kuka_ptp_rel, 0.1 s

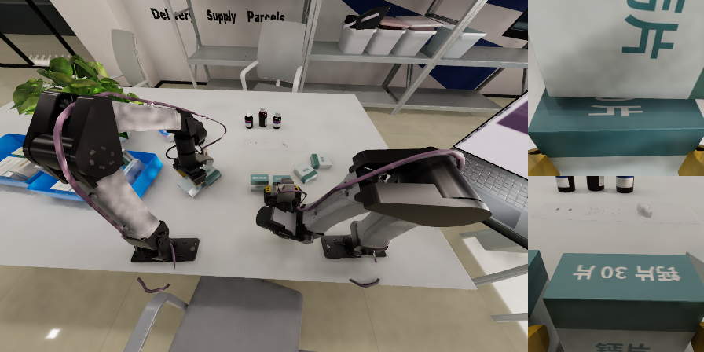R joints 79 101 25 24 73 49, 204 -81 52, 97 0 -23, 1 -100 3, 79. L joints -12 105 69 -72 -7 22, 251 279 48, -26 17 -95, -57 -82 1, 64. Camera -89 -3 547, 58 -2 -82, -2 -100 1

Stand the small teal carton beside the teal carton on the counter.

R: PTP_REL {A1 0.60, A2 -1.02, A3 -0.50, A4 -0.06, A5 -0.03, A6 0.10}
R: GRIP(79.5)
L: PTP_REL {A1 0.05, A2 -0.64, A3 -0.03, A4 -0.41, A5 0.15, A6 -0.27}
L: GRIP(55.5)
